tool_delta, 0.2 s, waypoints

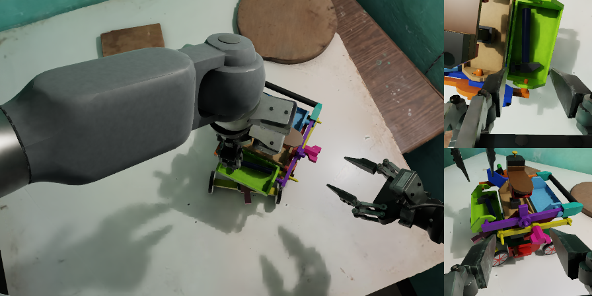R 216 717 205, -70 45 55, 58 -10 81, 60. L 34 727 249, 11 99 2, -31 5 -95, 47. Camera 922, 0 94 33, 100 0 0

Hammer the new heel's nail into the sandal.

R500500500500500500501 L500501502500500500498
